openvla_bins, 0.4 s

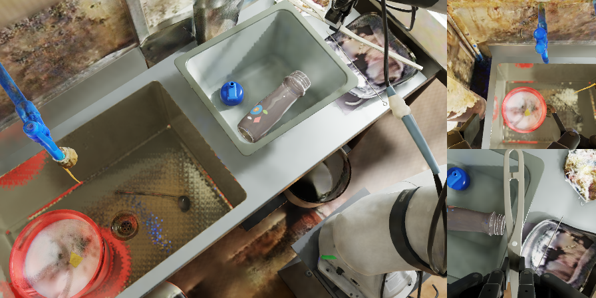R 242 -267 859, 1 34 94, 59 -76 27, 16. L -401 154 529, -31 -8 95, 79 -57 21, 89. Camera 947, 0 -34 -94

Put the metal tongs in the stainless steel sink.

62 179 111 128 111 80 1 128 128 128 128 128 128 255
